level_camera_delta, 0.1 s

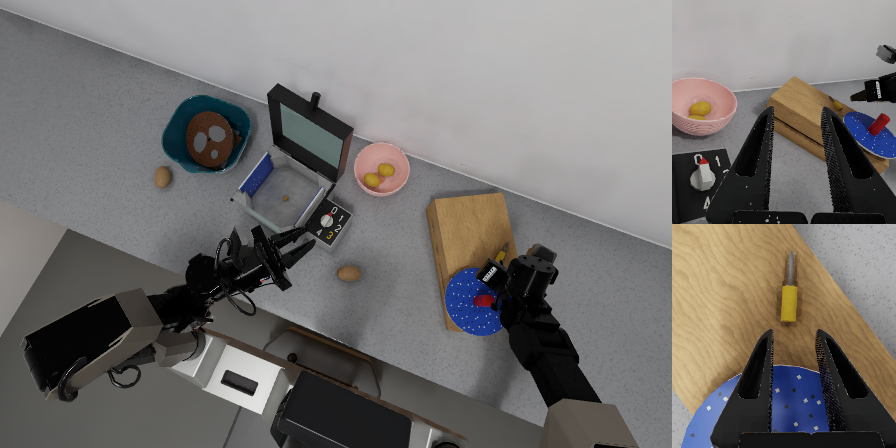R 377 752 87, 34 77 55, 85 0 -53, 29. L -56 617 127, 87 -5 50, 45 -35 -82, 31. Camera 907, 0 97 24, 100 0 0

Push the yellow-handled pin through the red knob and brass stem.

R503507505500503500499 L500500500500500500501
